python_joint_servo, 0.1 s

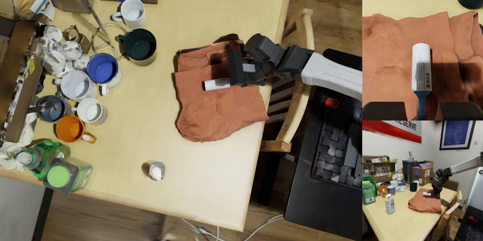R joints -17 117 89 -36 -19 -33, 449 -103 94, 50 20 -84, 35 -94 -1, 8. Camera 577 186 1150, 3 -11 -99, -97 -25 0
arm.servo_j([-0.299, 2.034, 1.551, -0.620, -0.339, -0.575])
arm.gripper.move(0.008)

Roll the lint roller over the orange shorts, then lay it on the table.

arm.servo_j([-0.200, 2.028, 1.501, -0.609, -0.328, -0.569])
arm.gripper.move(0.000)
